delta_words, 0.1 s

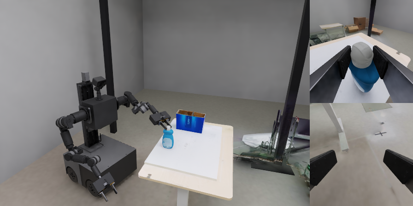R -332 1195 1206, 57 70 -43, -62 2 -79, 86. L 103 731 1439, 52 34 -78, -83 0 -55, 37. Base. Camera 911, 0 34 94, 100 0 0

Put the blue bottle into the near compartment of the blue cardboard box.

R down 2 L up 5 tipaway 0 close 37 B500500500
